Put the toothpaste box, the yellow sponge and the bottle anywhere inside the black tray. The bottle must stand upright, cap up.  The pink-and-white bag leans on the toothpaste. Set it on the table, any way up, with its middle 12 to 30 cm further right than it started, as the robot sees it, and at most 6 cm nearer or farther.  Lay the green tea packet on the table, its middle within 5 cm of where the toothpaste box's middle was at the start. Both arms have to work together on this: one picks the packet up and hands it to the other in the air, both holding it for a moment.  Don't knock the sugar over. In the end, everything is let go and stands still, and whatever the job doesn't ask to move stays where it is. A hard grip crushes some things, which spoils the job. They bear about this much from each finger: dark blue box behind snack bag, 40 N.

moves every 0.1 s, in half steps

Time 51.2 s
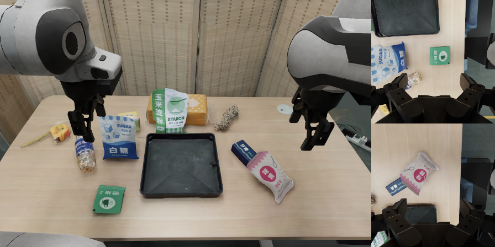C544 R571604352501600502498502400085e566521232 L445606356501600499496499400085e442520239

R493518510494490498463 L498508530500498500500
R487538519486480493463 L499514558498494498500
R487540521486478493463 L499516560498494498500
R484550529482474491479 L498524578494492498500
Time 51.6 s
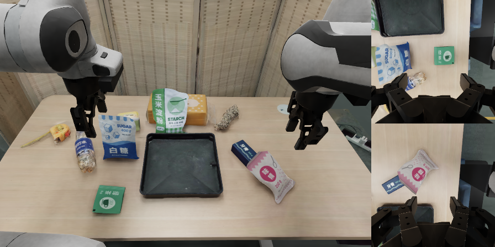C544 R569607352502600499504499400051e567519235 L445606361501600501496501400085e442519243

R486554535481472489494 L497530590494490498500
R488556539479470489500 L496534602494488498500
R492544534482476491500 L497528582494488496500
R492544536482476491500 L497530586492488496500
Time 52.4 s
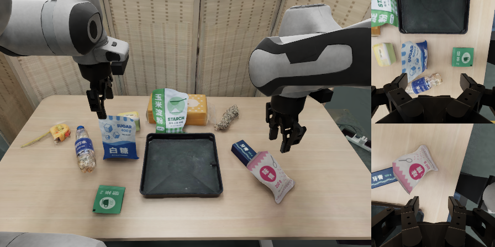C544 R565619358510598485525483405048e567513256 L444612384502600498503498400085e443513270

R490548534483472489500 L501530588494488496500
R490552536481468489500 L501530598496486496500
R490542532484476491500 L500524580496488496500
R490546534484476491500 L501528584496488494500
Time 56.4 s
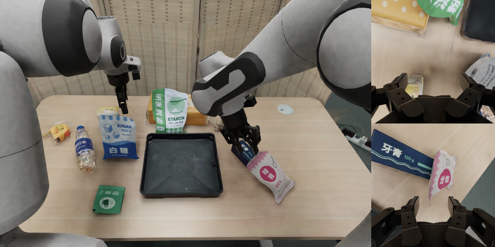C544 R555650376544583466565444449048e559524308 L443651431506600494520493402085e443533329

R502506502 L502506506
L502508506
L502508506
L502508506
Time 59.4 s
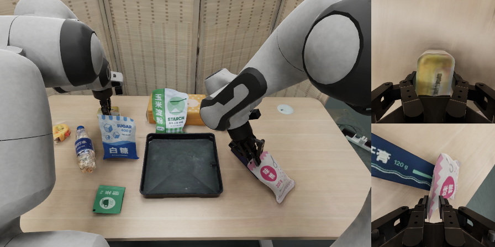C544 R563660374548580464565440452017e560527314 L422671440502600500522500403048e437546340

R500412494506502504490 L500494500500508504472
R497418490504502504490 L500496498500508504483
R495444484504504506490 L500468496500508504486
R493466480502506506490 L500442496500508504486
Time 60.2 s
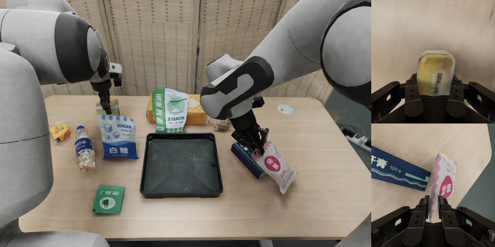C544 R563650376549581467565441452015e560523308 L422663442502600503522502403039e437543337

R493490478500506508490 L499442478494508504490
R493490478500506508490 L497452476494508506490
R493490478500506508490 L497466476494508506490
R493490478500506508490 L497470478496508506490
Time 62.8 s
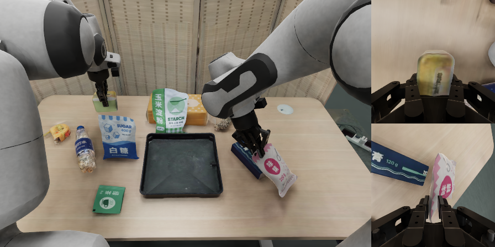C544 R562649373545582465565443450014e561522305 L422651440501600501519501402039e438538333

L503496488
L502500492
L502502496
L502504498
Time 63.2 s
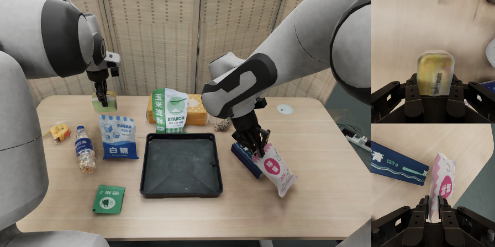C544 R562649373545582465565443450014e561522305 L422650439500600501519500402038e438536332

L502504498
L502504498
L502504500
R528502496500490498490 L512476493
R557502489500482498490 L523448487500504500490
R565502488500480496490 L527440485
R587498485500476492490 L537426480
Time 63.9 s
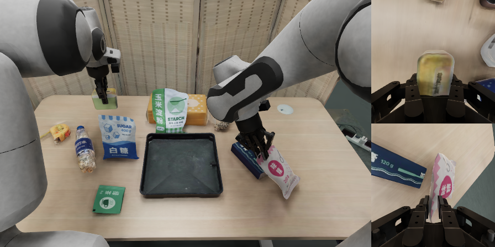C544 R567650371546582466568443454014e562521304 L423644438500600500518500402038e439534329

R597494485500472492490 L543424474500504500490
R605494484501468490490 L548422469
R587492489502472492490 L539440474
R587492487502472492490 L548448469500500500490
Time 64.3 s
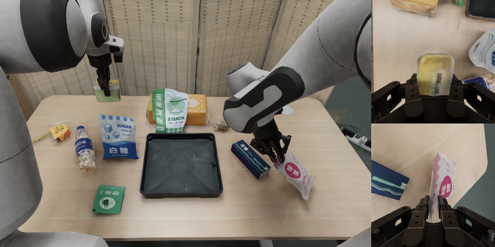C544 R580651369551581471572442462014e565519300 L429632435501600500515500401038e440528322

R589492487500470492490 L554452465500502500490
R599492487501466490490 L564452459
R583492489500472492490 L556462467
R583494489500472492490 L562468461500502502490
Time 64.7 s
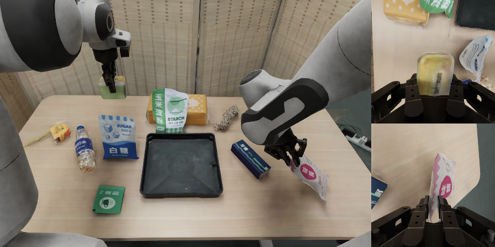C544 R592652366555580477575440471014e567517296 L437625430501600500513500401038e442524316

R585492489500470492490 L566474458
R593494489500468492490 L577476452500504500490
R579492490500474494490 L564482459
R571504492500476494490 L567484456
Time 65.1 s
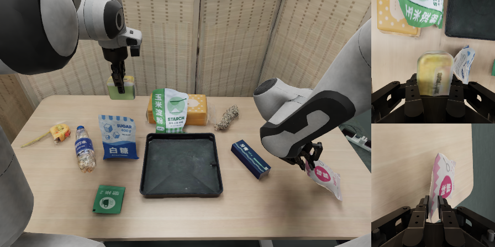C544 R603653363559579483577439480014e569516293 L447621424501600500510500400038e444521310

R562514495502478494490 L569488454502502500490
R560524499502478492490 L577490450
R548522501500482494490 L566492460502502502490
R536530504500488494490 L568496460
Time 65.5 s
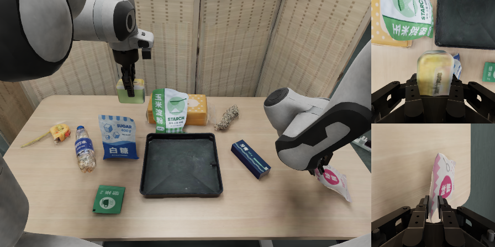C544 R610655361560579488578439487014e571516292 L457620416501600499508499400038e446518304

R521542511502492494490 L570498458502502500490
R515554515502494494490 L579502454502502500490
R513552517502496494490 L564504463
R511554517500496496530 L564520465504502500490
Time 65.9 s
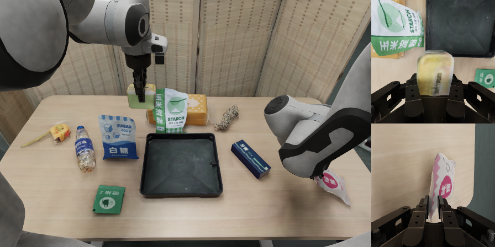C544 R610660360561579490578439488014e572517295 L467620409500600497505497400038e447517300

R511552521500496496530 L562534467
R507556522500498498530 L566550466506502498490
R507554520500498498521 L553544475
R507552524500498498508 L545556478
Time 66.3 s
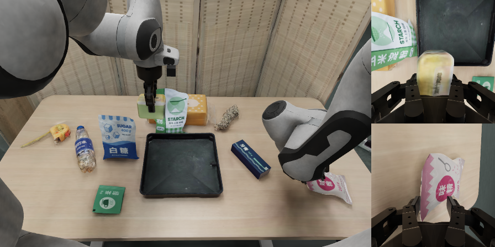C544 R609664360560580490579440488044e572519298 L475626403500600497502497400038e449516298

R504546528502498500500 L539564484506500498490
R502544530 L537576484
R504536528502496500500 L533568492
R498536528504496504500 L532578496504500500490
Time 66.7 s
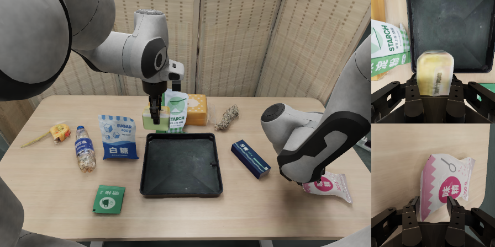C544 R607668360557581490581442488044e573520301 L479635398500600498501498400038e450516298

R490534528504496508500 L534586500
R484534527503498512500 L536596502
R491530524501498510500 L532582506
R481522519501498520500 L530588510
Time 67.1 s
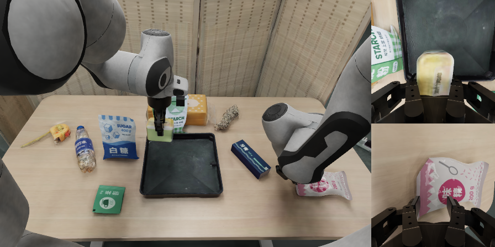C544 R604670362552585493584447487044e573520302 L481646396499600498500498400038e451518303

R471516516500498528500 L527590516
R469510514500498530500 L525586517504498498490
R477482509500490536500 L525594521
R484454505502484540500 L523600525
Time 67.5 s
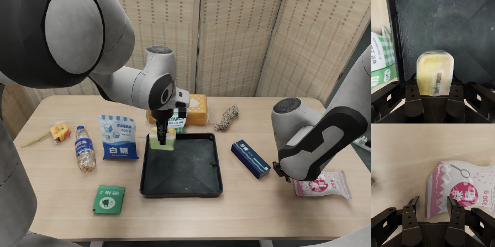C544 R599671365536593494592463488044e574519300 L483657395499600499499499400038e453521309

R490426503502476542540 L521592527502496498530
R494408502504472542540 L518582529502496498530
R473414511502466536540 L516556529502496498530
R451430523502460532528 L516534533504496498520
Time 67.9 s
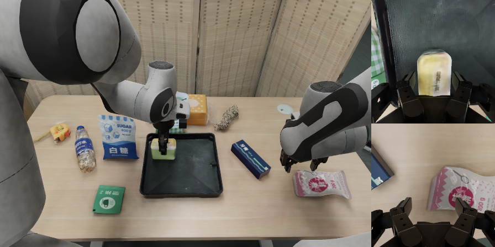C544 R598659367515599499599485501077e574516289 L484667395500600498499498400064e454525316

R426462534499458522515 L514518535504496498508
R414488541495458514500 L514510533506496498500
R407506547493462510500 L512510531504496498500
R407514555492462508500 L511488527504496498500
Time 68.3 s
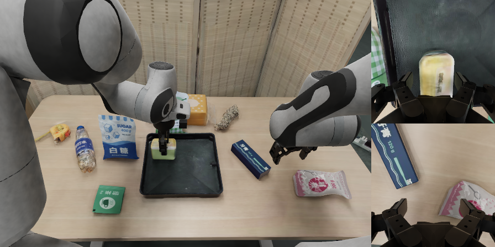C544 R587655372507600504598492521085e571514286 L484667395500600498499498400068e454525316

R411518561492462508500 L511464523
R414524565489464509500 L509444519
R422528564489468509500 L505418512500490500517
R431532560490470507500 L502402508498486500517
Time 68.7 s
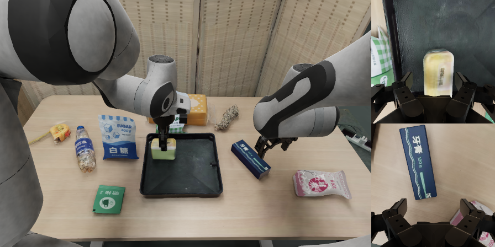C544 R575654379504600504593495537085e569515289 L484661396499600499500499400075e454523313

R437532557490472507500 L500394506498482500516
R452530543490480505500 L502416506498482498500
R456526538490484505500 L500418508494472498500
R460524534492484504500 L495420510490464497500
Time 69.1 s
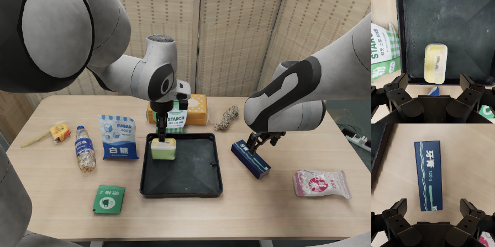C544 R569655384502600504589497545085e569517294 L482648395497600498505499400085e452519304

R464522530492486504500 L495432512490464495500
R471522522492490504500 L489426517490456495500
R479522517492494504500 L481424519488450495500
R485522513492496504500 L465428520486444495500
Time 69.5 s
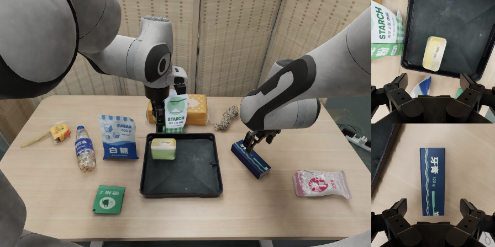C544 R566656386501600503587497550085e569517296 L478636395496600492527493404085e450517299

R487520513492498504500 L451432523484442495500
R487520513492498502500 L437448525486442495500
R487520513492498502500 L429462524486442495500
R487520513492498502500 L451478521488456493500
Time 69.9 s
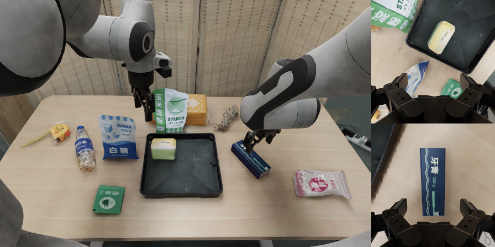C544 R566656386501600503587498550085e569517296 L466628396498599485551488415085e447516298

R487520511492498502500 L449486521488458493500
R487520511492498502500 L447492523488456493500
R487520511492498502500 L453494525490460495500
R487520511492498502500 L442496529490458495500
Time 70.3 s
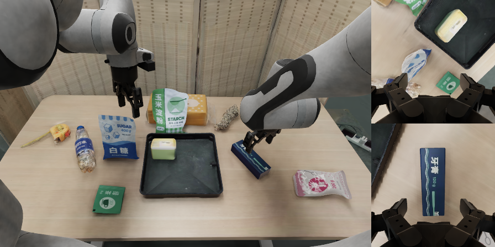C544 R566656386501600503587498550085e569518296 L455626396500598480566485426085e445516298

R487520511492498502500 L438500533488456495500
R489520513494498502500 L446502533490460493500
R493516512 L438504537488458493500
R498510508 L434506538488456495500
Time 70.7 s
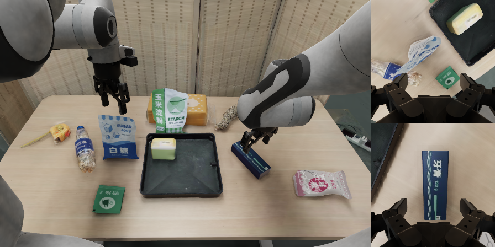C544 R565658387500600501586500551085e569519299 L445625396503597477577483438085e443516300

R502504502 L442506537488460495500
L438506539488458495500
R502496498 L434506540488456495500
R502496498 L442506541490460495500
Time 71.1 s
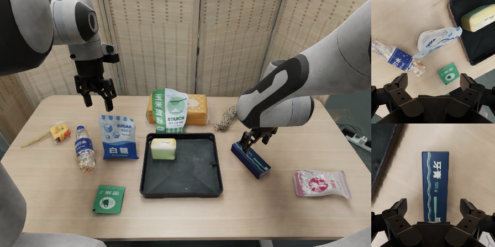C544 R564659388500600500586500551085e569519300 L431624396507596472588481457085e441518304

R502496498 L436512543490456495500
R502496498 L432518542488452495500
R502496498 L448520539490460495500
R502496498 L446534541490458495500
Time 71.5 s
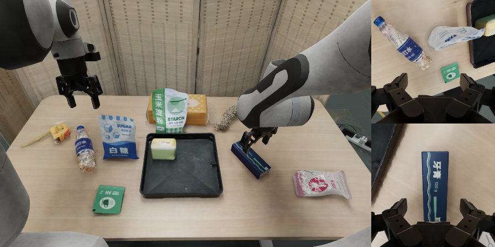C544 R565659388500600500586500550085e569519300 L421624397511595469595481474085e438520308

R502496498 L446546543488452495500
R502496498 L464540542490462495500
L462556542490460495500
L464568544490456495500
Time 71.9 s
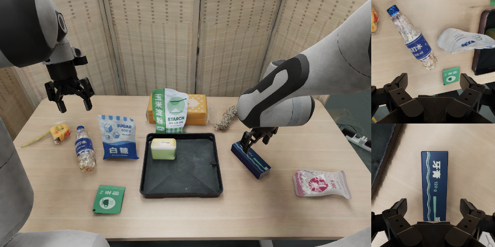C544 R565659388500600500586500550085e569519300 L412630398517593467598480495085e435523314

L474562543492462496500
L472576543492462498500
L474584545492460498500
L478584545492460498500
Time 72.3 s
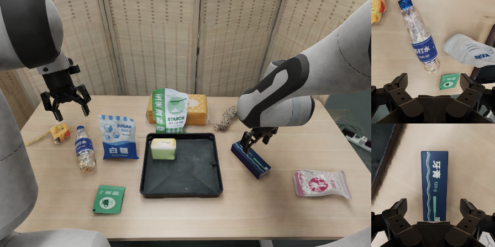C544 R565659388500600500586500551085e569519300 L408639399523591465597481514085e433528321

L479584547494464498500
L479578547496468498500
L483568547498472500500
L485558545500474500500
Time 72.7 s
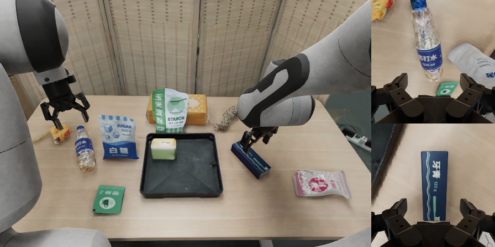C544 R565658388500600500586500551085e569519300 L405648400527589464595483528085e431533327

L490548543502478498500
L494538542504484498500
L494534540504486498500
R500502496 L494532540504486498500
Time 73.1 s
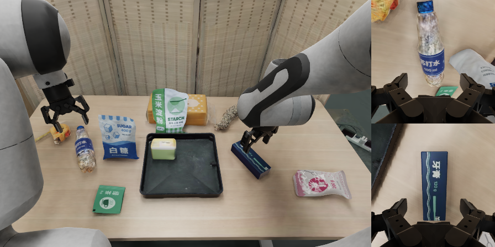C544 R565658388500600500586500551085e569519300 L404651400528589464593484532085e430535329

R500502496 L494534540502484498500
R500502496 L492538540502484498500
L492540538502484498500
L494536538504486498500
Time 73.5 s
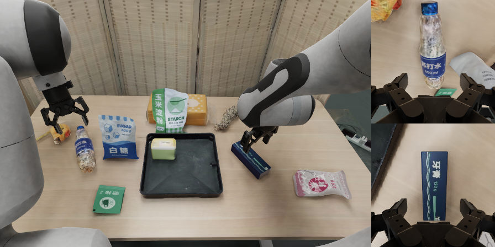C544 R565658388500600500586500551085e569519300 L403654400529589464592484537085e430536330

L496530538504490498500
L498524538506492498500
L498520538506492498500
L498520536506492496500
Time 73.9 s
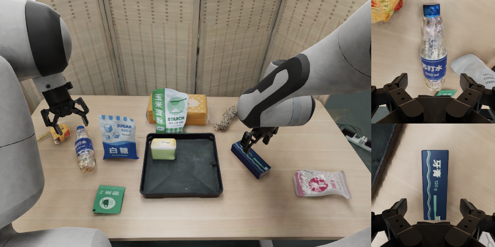C544 R565658387500600500586500551085e569519300 L402654401529589465591485538085e429537331

L498520536504492496500
L498520534504492496500
L498520534504492498500
L500520534504492496500
L500520534504492496500
L500520534504494496500
L500520534504494498500
L500520534504494498500
L500520534504494498500
L500520534504494498500
L500520534504494498500
L498520530504494498500
L497518522
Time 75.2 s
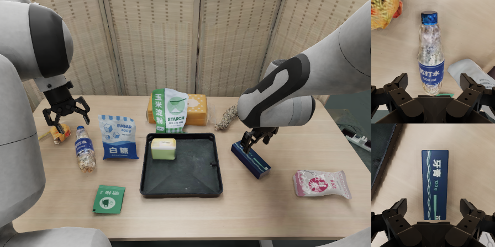C544 R565658387500600500586500551085e569519300 L403656404531589467590483539085e429538332

L497512512
L498504506
L498498504
L498496502
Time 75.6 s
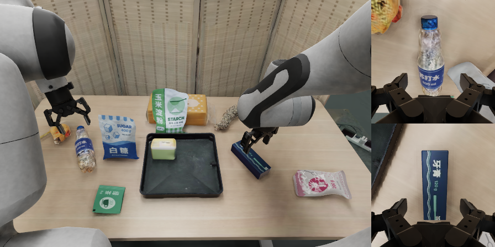C544 R565658387500600500586500551085e569519300 L402658405531589467590483540085e429540333

L498496502
hold
hold
hold
R495522512500500500487 L505522490
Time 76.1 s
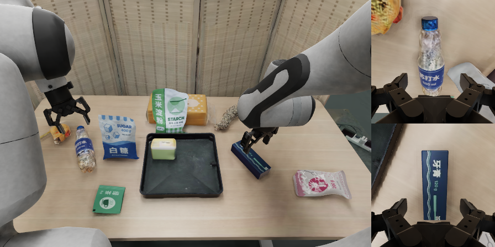C544 R565658387500600500586500551085e569519300 L402657405531589467590483540085e429540334

R493544524500498500487 L505546480500496498500
R493570526500498500487 L512566473
R495594526 L520578467
R497608526 L526578463
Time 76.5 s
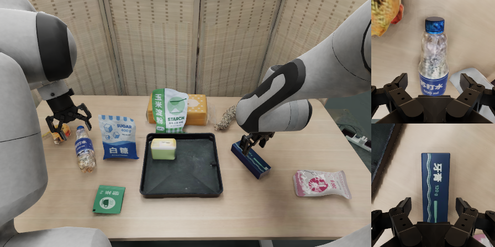C544 R564664388499600502586500551072e569521304 L403666403532589468589484543085e429542335

R501610526 L530572466
R502596528496498498475 L532560470
R502580530496500496475 L530550472
R500556530498500496475 L523530477504506498500
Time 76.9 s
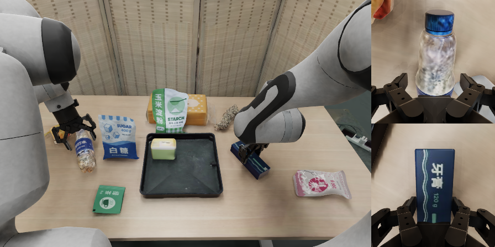C544 R564674389498600501586501551052e570526313 L405675400532589468588484544085e429544337

R500536528498500496490 L517516483504506498500
R499528524e500524534 L513504487504506498500
R499528524 L513498489502506498500
R499528522 L513498489502506498500
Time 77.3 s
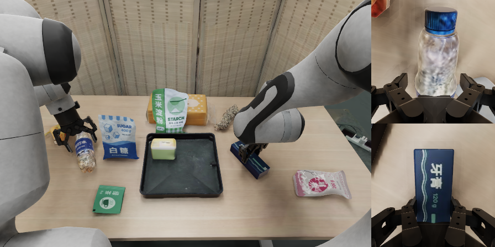C544 R564675389498600501586501551047e570526313 L406677400532589468588484544085e429544337

R499528522 L513498489502506498500
R499500518 L513498489502506498500
R499476516 L513498489502506498500
R499468516 L513498489502506498500
R499454510 L513498489
R500446506 L511496491
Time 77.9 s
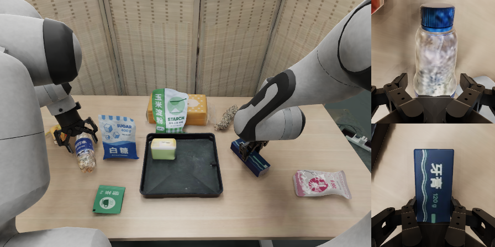C544 R564672390499600501586501551047e570525312 L407677399532589467589483542085e429544337

R498444502 L506494494
R498448500 L502492496
R498456498 L500492498
R498470496 L498494500
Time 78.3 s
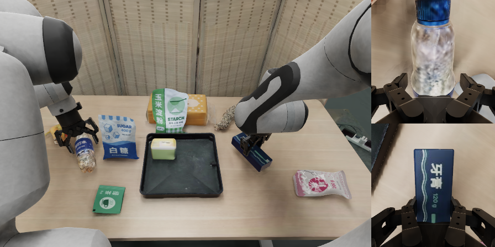C544 R564665391499600502586500552047e569523307 L408677398532589468590483541085e430544337

R498476494 L498496500
R498478492
R498476492
R498472492
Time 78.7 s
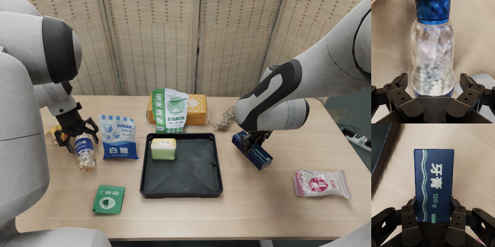C544 R564663391500600502586500551047e569522306 L408677398532589468590483541085e430543337

R498474492
R498478492
R498484492
R500490492
